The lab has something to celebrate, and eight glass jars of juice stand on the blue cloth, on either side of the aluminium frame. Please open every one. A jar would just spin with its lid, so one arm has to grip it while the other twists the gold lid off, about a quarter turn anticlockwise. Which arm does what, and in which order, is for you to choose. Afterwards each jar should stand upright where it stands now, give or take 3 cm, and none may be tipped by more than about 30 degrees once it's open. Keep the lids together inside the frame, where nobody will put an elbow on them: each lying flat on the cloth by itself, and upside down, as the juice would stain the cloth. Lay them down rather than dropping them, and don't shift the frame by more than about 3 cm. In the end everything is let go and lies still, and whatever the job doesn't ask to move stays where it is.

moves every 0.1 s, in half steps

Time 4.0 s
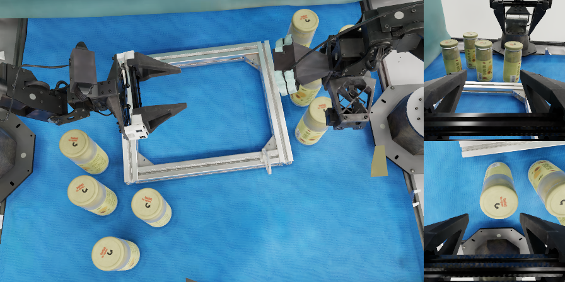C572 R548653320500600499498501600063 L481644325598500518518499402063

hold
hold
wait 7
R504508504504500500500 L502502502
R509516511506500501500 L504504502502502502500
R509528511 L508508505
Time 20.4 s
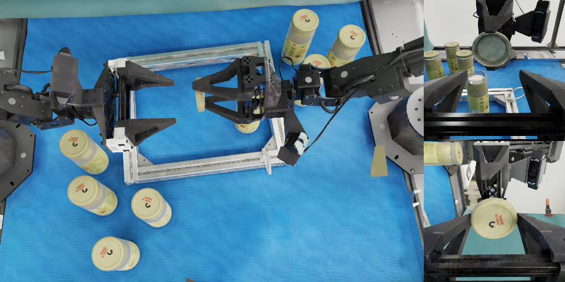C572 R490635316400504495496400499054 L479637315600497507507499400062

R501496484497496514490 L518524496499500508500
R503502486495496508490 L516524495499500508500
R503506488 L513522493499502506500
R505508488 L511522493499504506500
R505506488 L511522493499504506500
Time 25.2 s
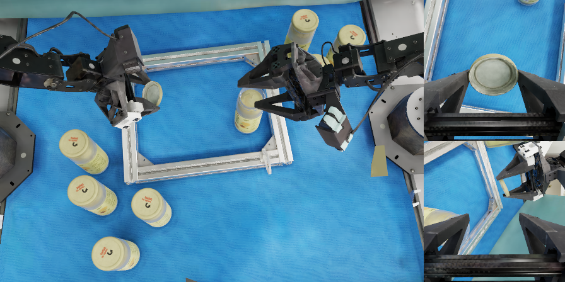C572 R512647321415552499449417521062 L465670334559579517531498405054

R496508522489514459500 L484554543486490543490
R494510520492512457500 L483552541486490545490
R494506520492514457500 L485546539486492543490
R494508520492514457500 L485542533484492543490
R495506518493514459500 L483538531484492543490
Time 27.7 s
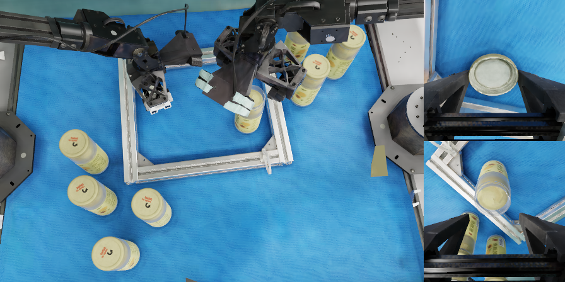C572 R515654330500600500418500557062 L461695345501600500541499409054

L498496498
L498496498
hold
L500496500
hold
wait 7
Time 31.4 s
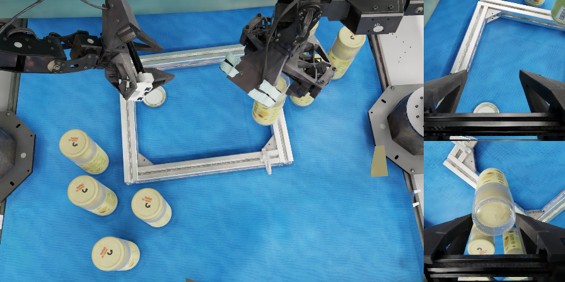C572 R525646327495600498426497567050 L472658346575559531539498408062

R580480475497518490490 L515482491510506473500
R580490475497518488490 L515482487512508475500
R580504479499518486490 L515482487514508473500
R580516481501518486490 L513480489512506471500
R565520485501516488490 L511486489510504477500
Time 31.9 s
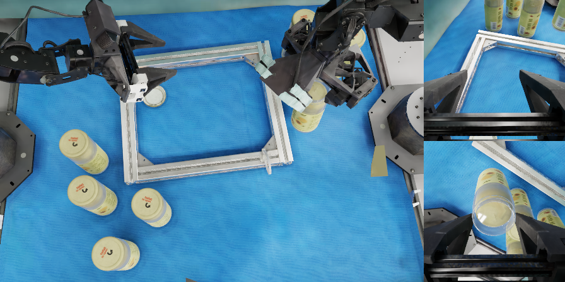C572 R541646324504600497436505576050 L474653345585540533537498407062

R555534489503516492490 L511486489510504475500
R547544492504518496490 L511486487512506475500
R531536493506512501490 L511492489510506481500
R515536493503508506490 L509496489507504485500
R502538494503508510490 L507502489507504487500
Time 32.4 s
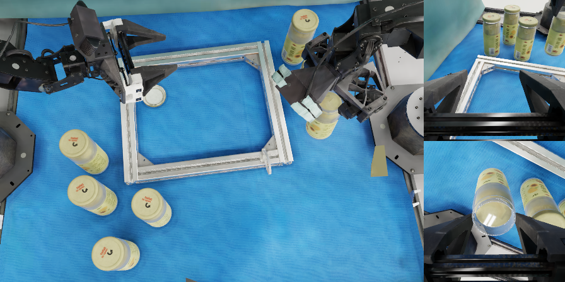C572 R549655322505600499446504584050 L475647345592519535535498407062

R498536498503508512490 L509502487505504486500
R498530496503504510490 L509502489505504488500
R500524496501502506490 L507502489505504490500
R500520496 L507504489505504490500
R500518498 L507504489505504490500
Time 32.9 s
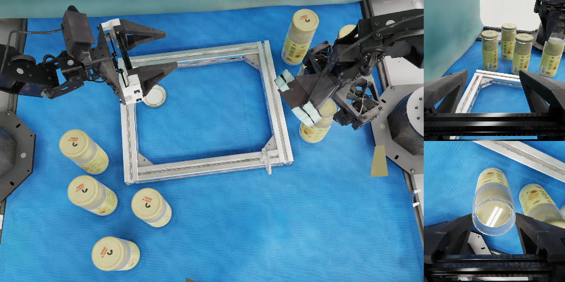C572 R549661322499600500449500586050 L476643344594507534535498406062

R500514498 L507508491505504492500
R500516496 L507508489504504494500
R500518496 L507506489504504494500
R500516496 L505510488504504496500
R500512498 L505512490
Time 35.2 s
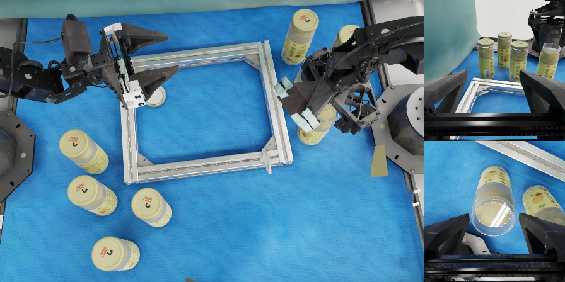C572 R550664322501600500448501586062 L477643342595500532532500405062

R494442503
R490426503501500506500
R497430516501508506500
R502438526503516506500
R508452543505528506500
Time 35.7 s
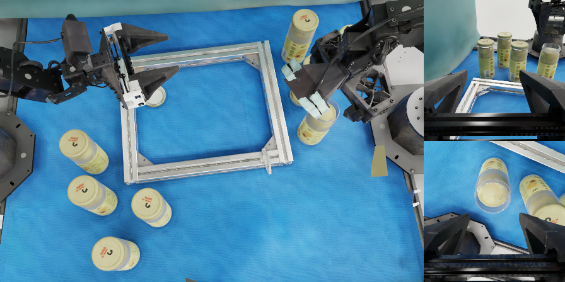C572 R551653323501600500451500587062 L477643342595500532532500405062

R514462553506534504500
R517472564508540505500
R518480568508544505500
R522486570508546505500
R524492568506546504500
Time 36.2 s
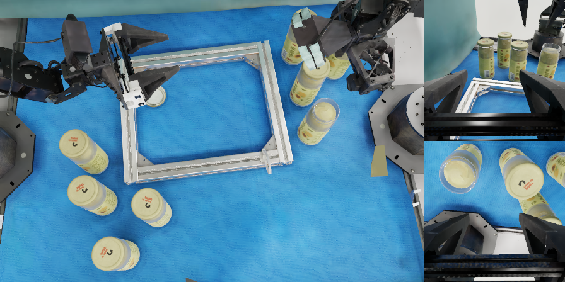C572 R555649336500600505482495598062 L477643342595500532532500405062

R527498564504548502500
R527504560504548502500
R525506556502548502500
R524508554502548502500
R522508548500548502500
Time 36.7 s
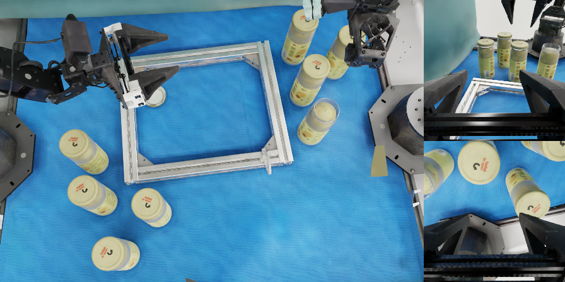C572 R560650348501600506518494598062 L477643342595500532532500405062

R520510544498546502500
R519510540496546502500
R517510538496546502500
R515510533496544502500
R512506529496538502500
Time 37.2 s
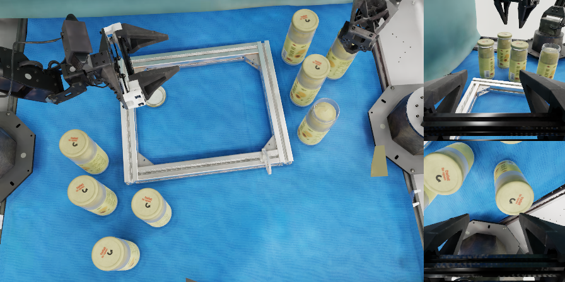C572 R563653356501600502550498587062 L477643342595500532532500405062

R508504523498526502500
R506504519500520502500
R506502521500520502500
R506502519498522502500
R506502521500522500500
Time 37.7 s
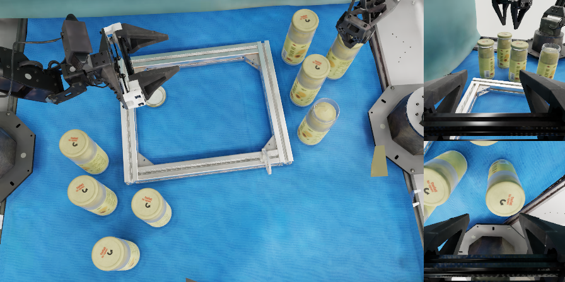C572 R565654359500600500563500578062 L477643342595500532532500405062

R506500521500520500500
R505498516502514502500
R503496514502508502500
R501494510
R499494510
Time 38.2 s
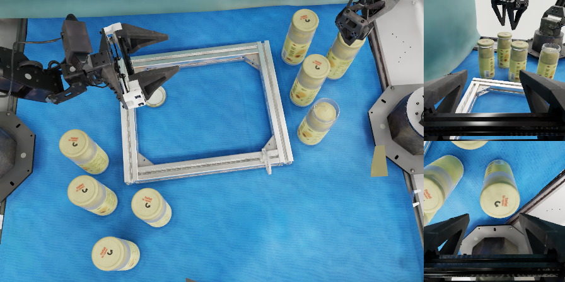C572 R565655360500600499568500573062 L477643342595500532532500405062

R499494510
R499494508
R499494508
R498494506
R498496504
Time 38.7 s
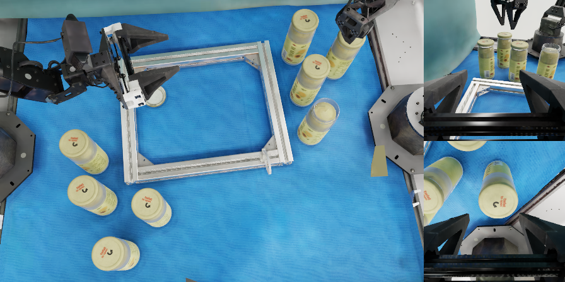C572 R565654361500600500569500573062 L477643342595500532532500405062

hold
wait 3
R506508502502500496500 L500500500
R510516505502500494500 L502502500
R510526503 L504504500
R510534499 L504508500
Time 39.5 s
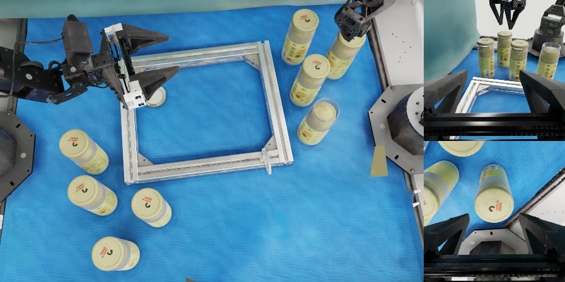C572 R565655363501600502569498573062 L477644342595500532532500405062

R510544495 L506508502
R510548495498500496500 L508508501
R509544493 L510508503
R509540493 L512508503500500496500
R509528493 L512508503
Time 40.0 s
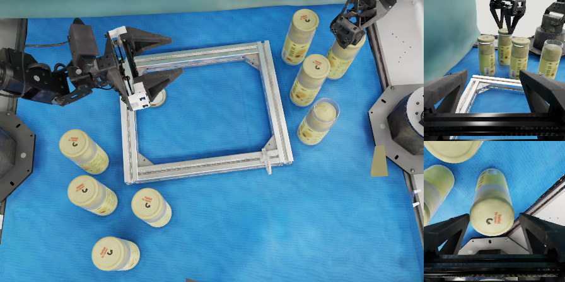C572 R566662364501600503569497572062 L478647343594500533533499406062

R509518491 L514508501
R509512491 L514510501
R509512491 L514512501
R507510491498500498478 L514512499
R503506492498500498478 L516512499
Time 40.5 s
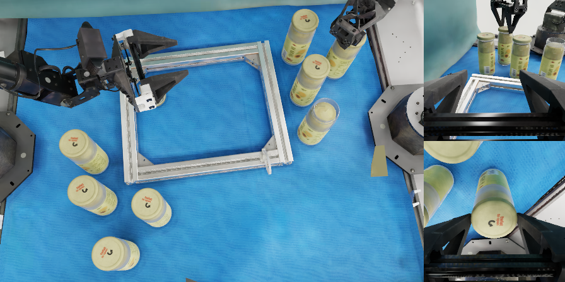C572 R566663363501600503569497572055 L480650344594500533533499406062

R504506496498500498486 L516512499502502498500
R502506494498500498486 L516512499
R502488494498500498486 L514514499
R502468496 L516510501
R502440496500496496490 L516510499
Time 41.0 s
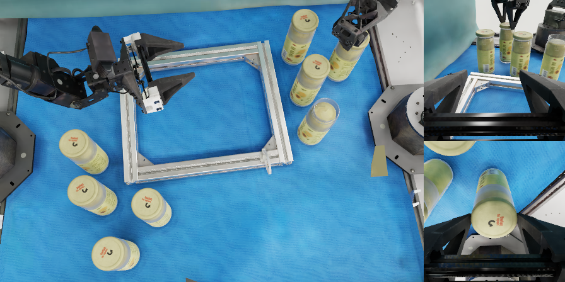C572 R567662362504600500569497572055 L483654345594500533533499406062

R496416500504494498490 L514510501
R494416501506494501490 L512506499
R490414499506494499490 L510504499
R488410497506492497490 L510504499
R486402495506492497490 L510506499
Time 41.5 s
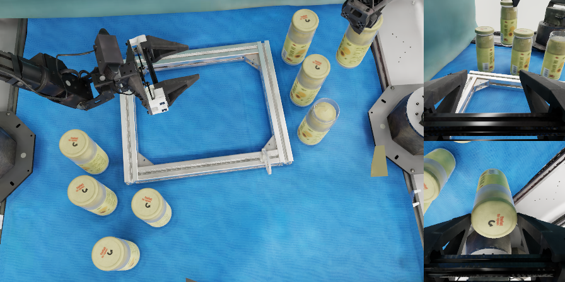C572 R567646362508600501567493574055 L485657345595500533533499405062

R488424497506494501490 L508504497
R484424497504494500490 L508504497
R478418494504492498490 L510504499
R471410492504490496490 L510506499
R476434494502492496490 L506504499
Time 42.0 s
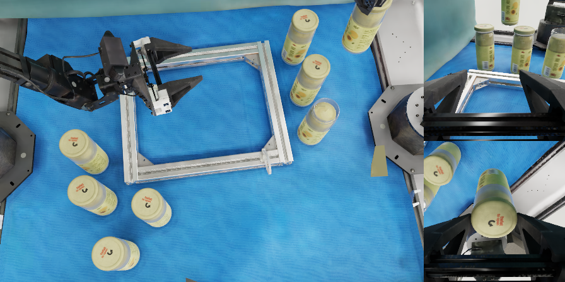C572 R564631360512599503563490577055 L486659346595500533533499405062

R464440495504494500490 L508502499
R450436496504494502490 L510504497
R437430491504490504490 L510506499
R454448492502492504490 L508502499
R447464491501494506490 L508502499
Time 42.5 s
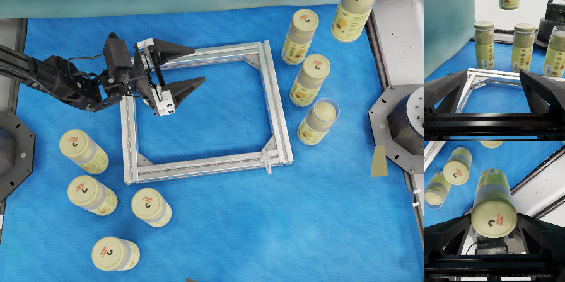C572 R555621360512599504560490580055 L488661346595500533533499405062

R432470492501494510490 L508504499
R417472489501492512490 L508506499
R437476489501492510490 L506500499
R439488489501494510490 L506502499
R431498488501494510490 L508502497
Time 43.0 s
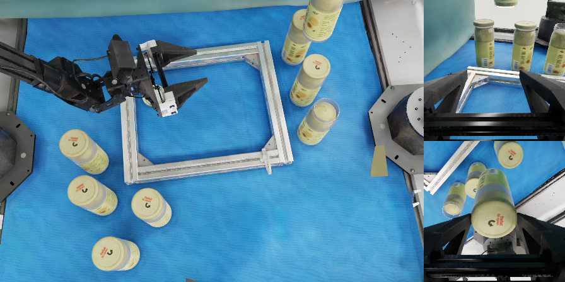C572 R541619359508600503558493581055 L489663346595500533533499405062

R417504485499492512490 L508506499
R437498487501494512490 L508502499
R443510489499496510490 L508502499
R443522489499496508490 L508504497
R433534488499496508490 L508506499
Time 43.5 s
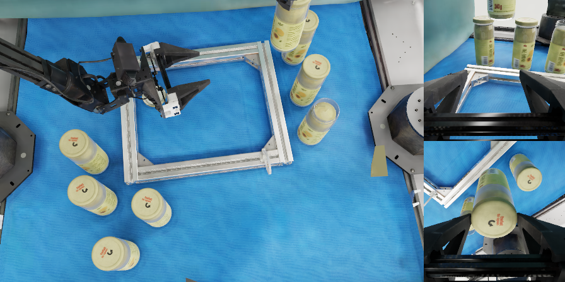C572 R527626357505600501556496583055 L490665347595500533533499405062

R449518488499496508490 L506502499
R455526488499496508490 L506500499
R457534488499496508490 L506504501
R453550486499496506490 L508504501
R469536485 L506504501
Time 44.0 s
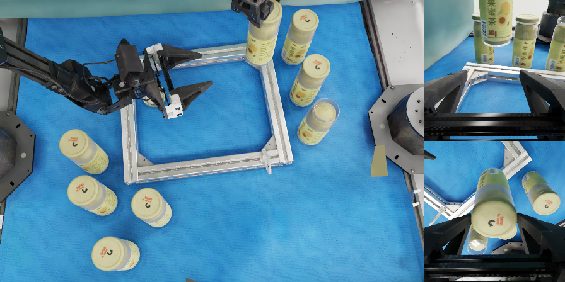C572 R517636356503600500555499583055 L491667347595500533533499405062

R473540486 L506502501
R471550488 L506504502
R471554488 L506506502
R473556486500496504490 L508506503
R477552486499496506490 L508508503
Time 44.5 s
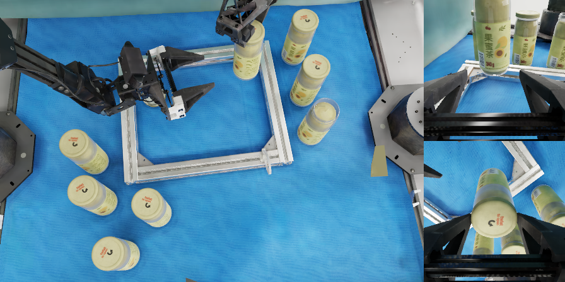C572 R512650355503600499555499584055 L492670347595500532532499405062

R483540489500496504490 L506506502502500500500
R487530489 L506504502
R491524489 L506504502
R493520489502498504490 L506504502
R493510489501498506490 L502500504
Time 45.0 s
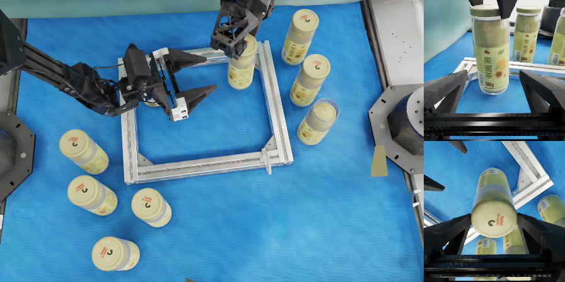C572 R510659355502600499554499584055 L493672348595500532532499405062

R495506492501498506490 L504498504
R497504490 L504500504
R497504492 L502502504
R497500492 L501498506
R497498492 L501496506
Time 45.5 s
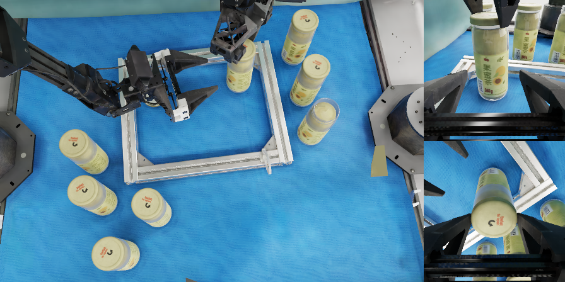C572 R509662355501600499554500584055 L494673348595500532532499405062

R497502492 L501500506
R499500492 L502498504500498500500
R499498490 L499494506
R501500490 L499494506
R501498490 L500492504
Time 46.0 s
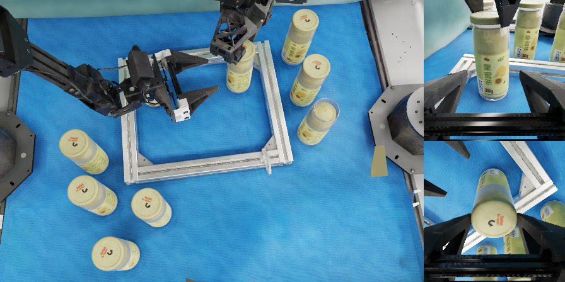C572 R509663355500600500554500584055 L494674348595501532532499405062

R499498490 L500492504
R499498490 L500492504
R501498490 L500492502
R499498490 L500490504
R501498490 L500494502
R501496490 L500494504
R501498490
R499498490
R499498490
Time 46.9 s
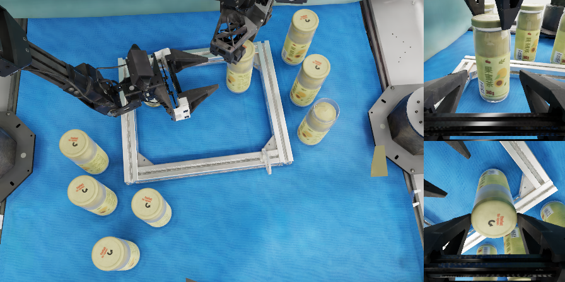C572 R509663355500600500554500584055 L494673349594500533533499406062

R501498490
R499496490
R501498490
R501498490
R501498490
R501496490 L517506507
R501498492 L535514515
R501498490 L548520520500498502500
R501498490 L556520521
R501498490 L557518517
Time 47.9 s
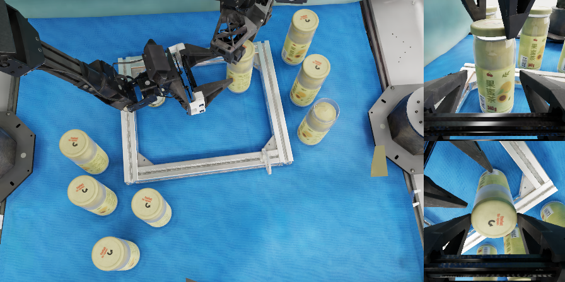C572 R509663355500600500554500584055 L503673353594499534534499406062

R501498490 L557514517
R501498490 L547514512
R501496490 L541514509
R501498490 L524514502
R501496490 L512514497
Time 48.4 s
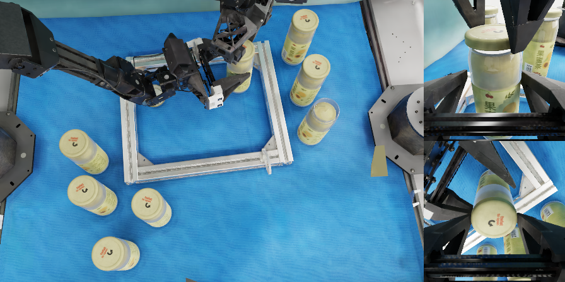C572 R509663355500600500554500584055 L511674356594500534534499406062

R501498490 L506510495
R501498490 L504512494
R501498490 L502514494
R499498490 L505510492
R501498490 L502506494
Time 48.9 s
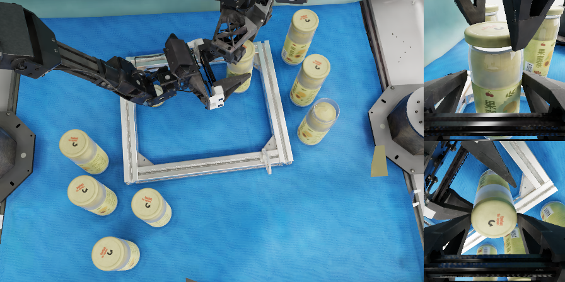C572 R509663355500600500554500584055 L511675356594500534534499406062

R499496490 L502504496
R501498492 L500504498
R501498492
R501498490 L502498496500502500478
R501498492 L502496496500502498478
